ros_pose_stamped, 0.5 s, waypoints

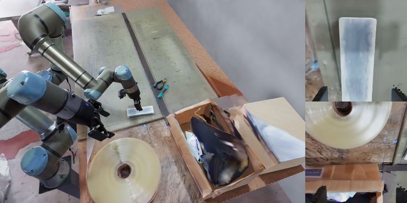R 375 -324 431, 50 -1 -87, -1 100 -1, 88. L 552 -23 95, 24 -4 -97, 15 99 0, 83. Camera 429 -675 998, 18 58 -80, 95 -30 0
right_pose: {position: {x: 0.3746, y: -0.3238, z: 0.4311}, orientation: {x: -0.004, y: 0.966, z: -0.004, w: 0.258}}
right_gripper: {position: 0.0876}
left_pose: {position: {x: 0.5523, y: -0.0233, z: 0.0952}, orientation: {x: 0.076, y: 0.990, z: -0.011, w: 0.121}}
left_gripper: {position: 0.0826}

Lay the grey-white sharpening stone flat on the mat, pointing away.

left_pose: {position: {x: 0.5494, y: -0.0249, z: 0.0160}, orientation: {x: 0.076, y: 0.990, z: -0.010, w: 0.120}}
left_gripper: {position: 0.0822}
